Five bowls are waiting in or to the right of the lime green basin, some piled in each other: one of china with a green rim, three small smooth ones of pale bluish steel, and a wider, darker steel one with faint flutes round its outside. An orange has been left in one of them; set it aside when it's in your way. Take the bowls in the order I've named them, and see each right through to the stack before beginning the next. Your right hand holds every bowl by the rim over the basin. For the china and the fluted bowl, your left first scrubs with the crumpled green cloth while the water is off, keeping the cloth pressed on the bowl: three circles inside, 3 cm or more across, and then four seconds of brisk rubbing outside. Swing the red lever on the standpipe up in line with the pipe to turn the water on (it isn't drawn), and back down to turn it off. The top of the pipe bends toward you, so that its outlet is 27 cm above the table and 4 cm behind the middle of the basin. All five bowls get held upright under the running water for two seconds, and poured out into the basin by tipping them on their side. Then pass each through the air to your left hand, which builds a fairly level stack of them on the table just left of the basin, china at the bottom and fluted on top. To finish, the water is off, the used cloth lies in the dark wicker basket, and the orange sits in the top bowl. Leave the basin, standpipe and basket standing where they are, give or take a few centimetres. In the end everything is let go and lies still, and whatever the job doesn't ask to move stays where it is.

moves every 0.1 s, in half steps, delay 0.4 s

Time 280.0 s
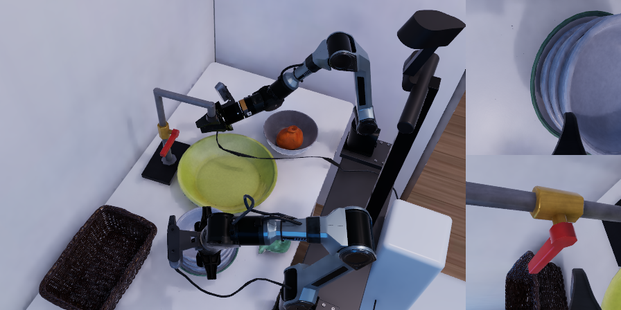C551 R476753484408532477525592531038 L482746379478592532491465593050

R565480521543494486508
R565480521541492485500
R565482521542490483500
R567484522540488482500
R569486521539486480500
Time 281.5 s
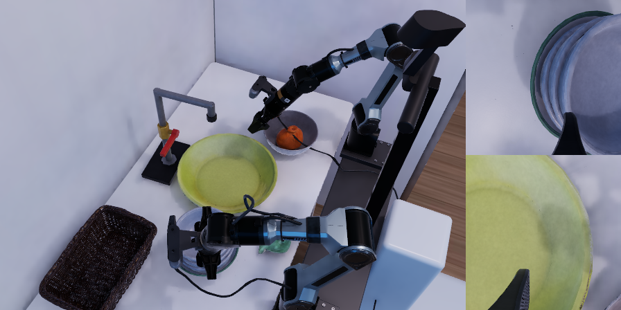C551 R522762498451587507539515591099 L482746379478592532491465593050

R552484520502482470500
R543484516498484473500
R531484513497488481500
R523488512496490485500
R515488511496494489500
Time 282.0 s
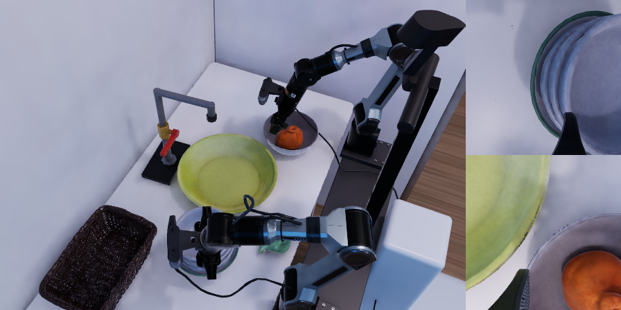C551 R537765502476597508529499596099 L482746379478592532491465593050

R509486510495496491500
R505486509496496494500
R503486508497496497500
R498486506
R498486506497498501500
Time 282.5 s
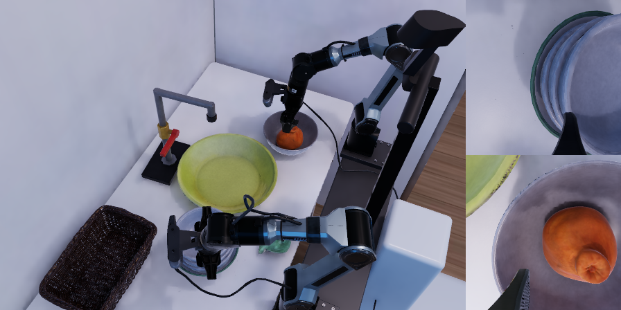C551 R546765504495600504520497598099 L482746379478592532491465593050

R499486508496498500500
R497486507496498500500
R491486505
R488484503499500508500
R485484504500502511500
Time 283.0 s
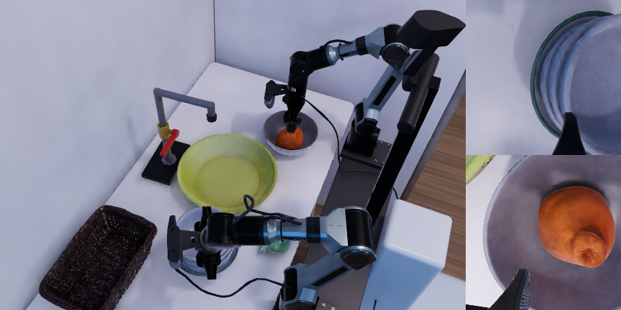C551 R549766504503600502517497598099 L482746379478592532491465593050

R485484504500502511500
R483484504500502511500
R486486503501502509500
R488488502501502507500
R493492501
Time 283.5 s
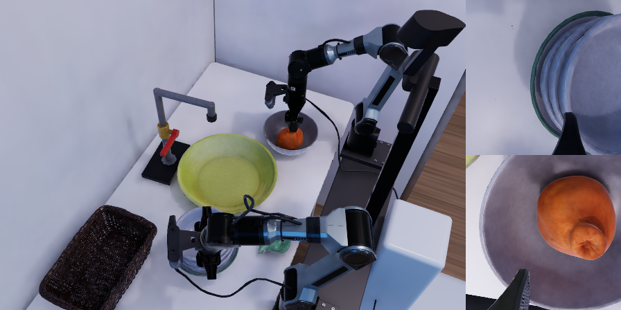C551 R550766505506600500516499599099 L482746379478592532491465593050

R497496501
hold
hold
hold
hold
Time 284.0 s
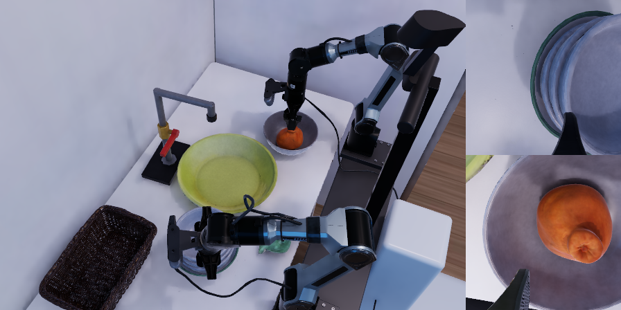C551 R548764505503600500517499599099 L482746379478592532491465593050

R500506500500494500500
R500510500500488500500
R498518499500476500500
R498528499500464500500
R501536498501456498500
R502542496499452497500
R502548496500458496500
R502554496499466497500
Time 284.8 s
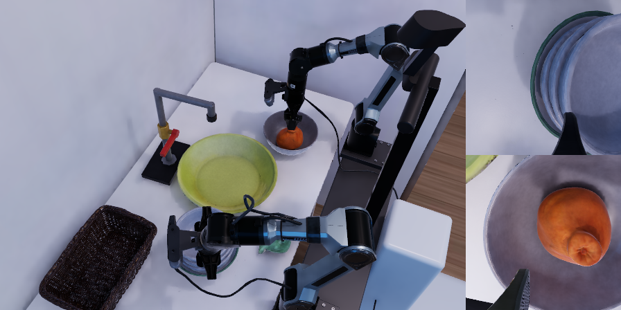C551 R548764505501600501510499599099 L482746379478592532491465593050

R502568496499478497500
R503582497499488497500
R503588497499494497500
R503588497
R503578497
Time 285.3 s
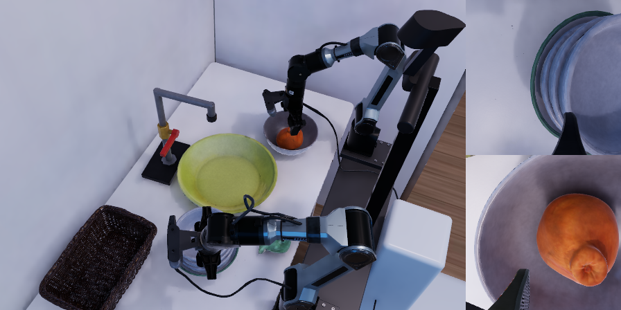C551 R547773505501600501483499599099 L482746379478592532491465593050

R504568495
R506548496
R506534496
R508522497
R509514495
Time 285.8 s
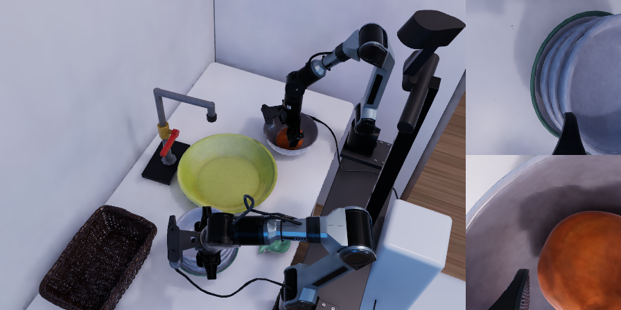C551 R547787505501600500482500598099 L482746379478592532491465593050

R511512496500496496460
R511510496500496496460
R511510496500498496467
R511510496499498497476
R510510498499498497476
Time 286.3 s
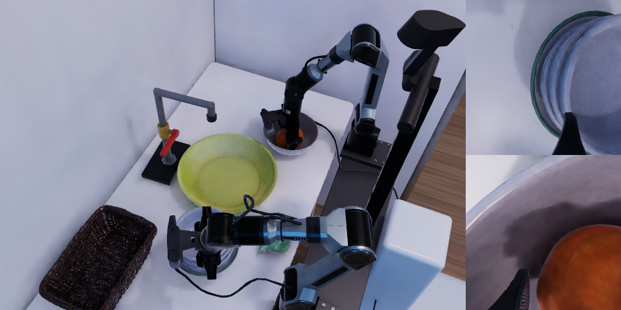C551 R547791505501600501482500598092 L482746379478592532491465593050

R510508498499498497476
R510506498
R508506497
R508506497
R508504497
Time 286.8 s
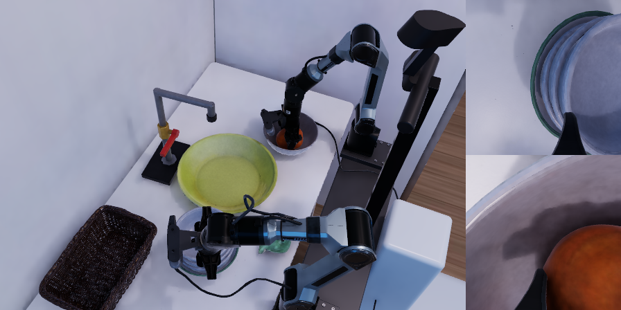C551 R547791505500600501482499598077 L482746379478592532491465593050

R507492499
R507480499
R505444498
R503410499
R496382500
R488370502
R488390502
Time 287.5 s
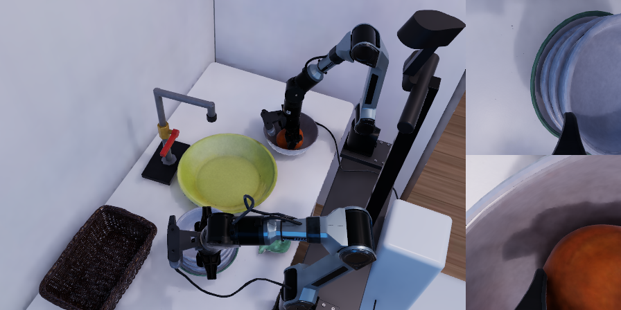C551 R548791505501600500481500598077 L482746379478592532491465593050

R493414501
R493444501
R493464501
R488474502
R488476502501500507490
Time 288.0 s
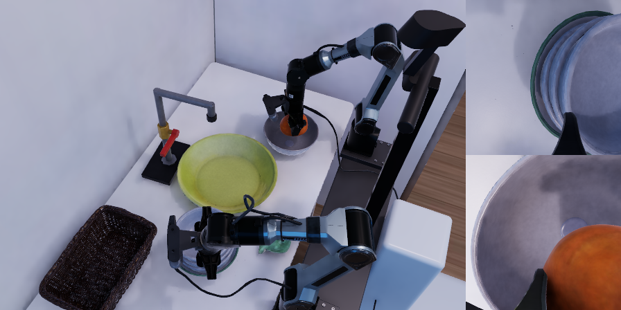C551 R549771505504600500481501598077 L482746379478592532491465593050

R487476501501500507490
R487478501501500507490
R490482502
R495490502
R497494501
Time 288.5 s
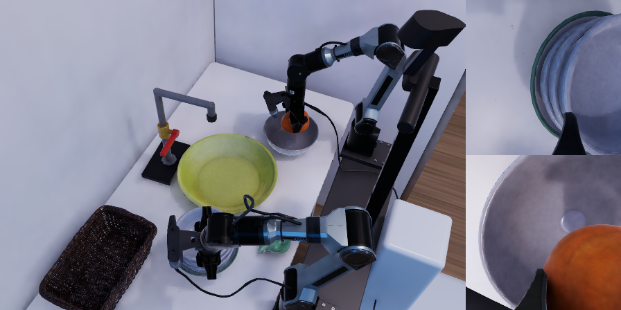C551 R549769505504600500481501598077 L482746379478592532490465593050

hold
hold
hold
hold
R500498489501496503490
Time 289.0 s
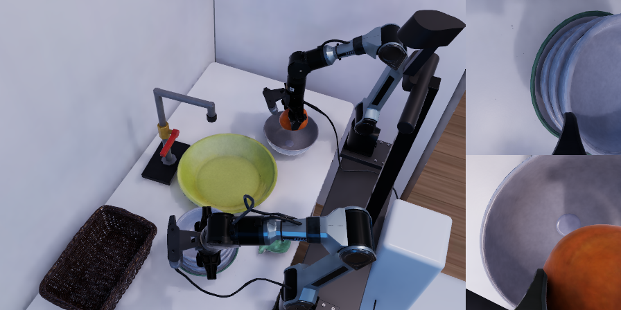C551 R548767505502600500481500598077 L482746379478592532491465593050

R501496478500490504490
R504492454501478507490
R511492435501468509490
R515498419501460509490
R517502416501456509490
R512506442499470506490
R509510443500470504490
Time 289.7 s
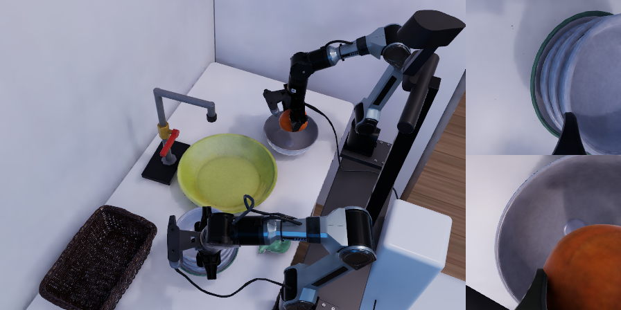C551 R547765500498600501473499596077 L482746379478592532490465593050

R509514434501466503490
R506514446501472503490
R507520444502470501490
R510528437503466497490
R510528446504470495490
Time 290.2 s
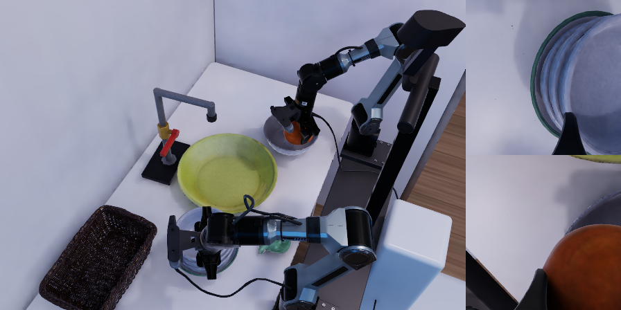C551 R550764485495600499448498585077 L482746379478592532490465593050

R509534443505472493490
R508538436506470492490
R504536441505472493490
R501548448503478497490
R500562454503480497490
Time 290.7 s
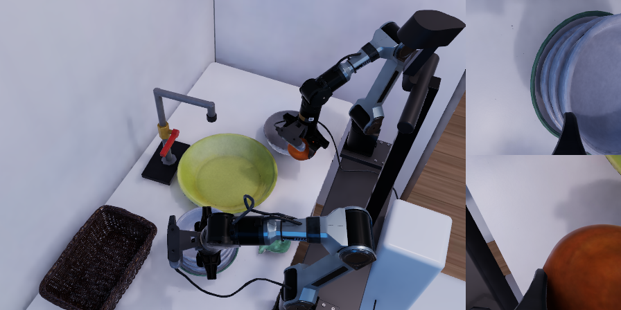C551 R552767473496600498429499571077 L482746379478592532490465593050

R498556464503486499490
R500570480503492499490
R502582494
R504570502
R503560503
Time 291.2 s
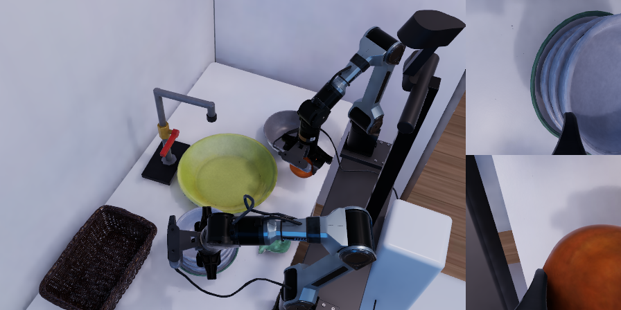C551 R554775462501600500418501557077 L482746379478592532490465593050

R503552503
R503544503
R505532504
R505520504
R507514505
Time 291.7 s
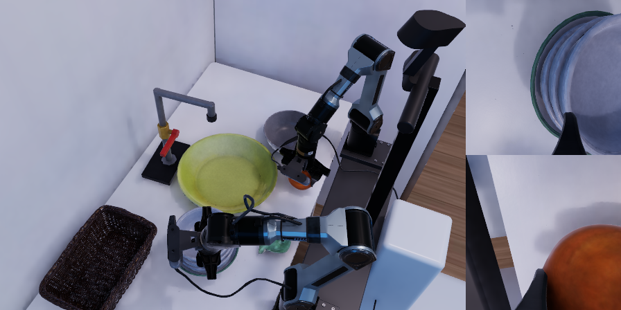C551 R553787460501600500417501556077 L482746379478592532490465593050

R507512505503498499524
R507512505504498500524
R505510504503498499519
R505508504
R503504503
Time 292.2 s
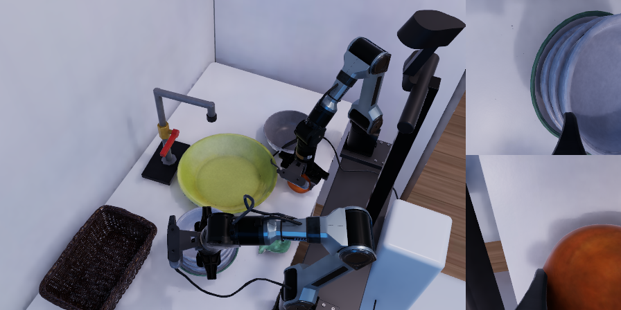C551 R553790460501600500417501556079 L482746379478592532490465593050

hold
hold
hold
hold
R500478500
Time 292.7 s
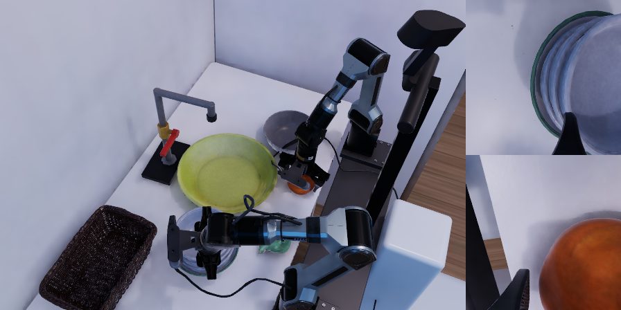C551 R554791460501600501416500555099 L482746379478592532490465593050

R500458500
R498432499
R497412501500502500500
R497416501
R500426515494512499460 L504500502
R502434531490520498460 L506500502
R504450547486532498460 L524502510497510503520
R504464556483540499479 L541504520495520507520
R507478560481544498492 L562508529491532511511
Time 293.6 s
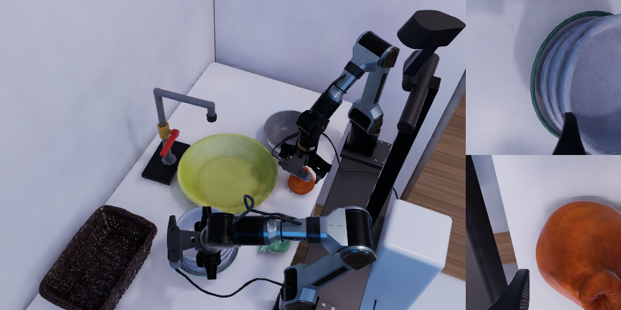C551 R554779461501600502417500556092 L482746379478592532491465593050

R511484561481546498500 L571510533490540513500
R509486556481546503500 L570512534490546513500
R507486555482546506500 L566514535490548513500
R506486553483546508500 L559516536491550511500
R504486552485544509500 L553516534491550511500
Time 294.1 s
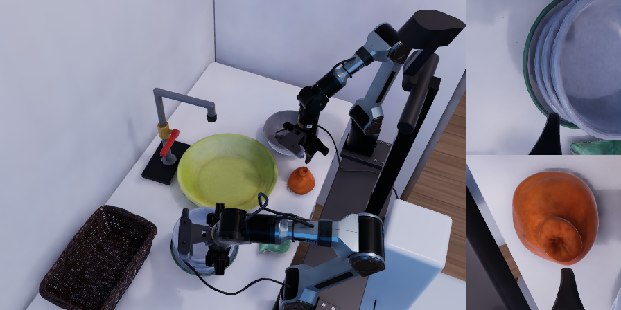C551 R554772471500600492434506575045 L490747383478592532502468595070

R500486550486546512500 L549518534490550509500
R498488549486546513500 L544518534491550507500
R497488549487546514500 L541520535489548506500
R497486549488546517500 L539520536488548503500
R497486549490546518500 L537524535486548503500
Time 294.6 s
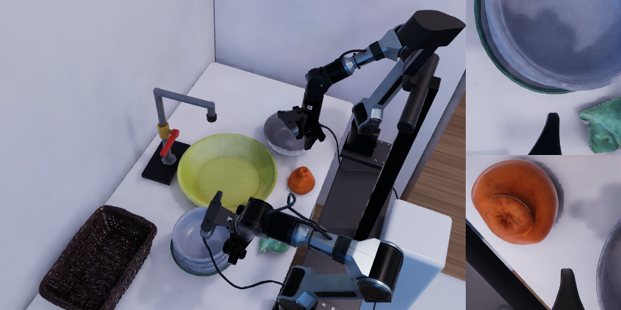C551 R556770485492598482465514593045 L504750390484593533539475589070

R496486550492546518500 L534526537485548500500
R495486552493546517500 L533530540482548501500
R497486553493546517500 L532530542480548500500
R496486555495546517500 L530530546480546502500
R495486557495546517500 L527530549480546502500
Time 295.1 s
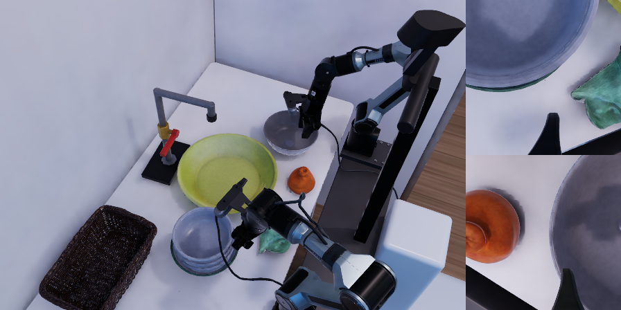C551 R556769494479596480493519598045 L512753396492595530565482574070

R496484559497546518500 L525534552479546504500
R497484558497544518500 L523536553479542504500
R495486541498532514500 L515528541483530504500
R496488535499524513500 L511522535489524504500
R496490531500520511500 L508520532489522504500
